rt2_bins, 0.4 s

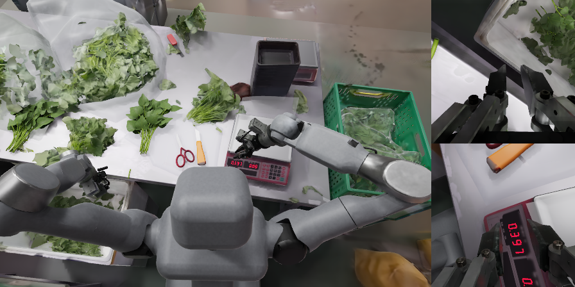R 360 -88 150, 6 49 -87, 95 -29 -9, 29. L 245 495 60, 14 10 -99, -57 82 0, 17. Camera -86 -6 1095, 47 1 -88, 2 -100 0

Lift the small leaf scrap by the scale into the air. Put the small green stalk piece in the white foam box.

0 109 85 128 124 127 142 169 153 98 129 128 129 71 209
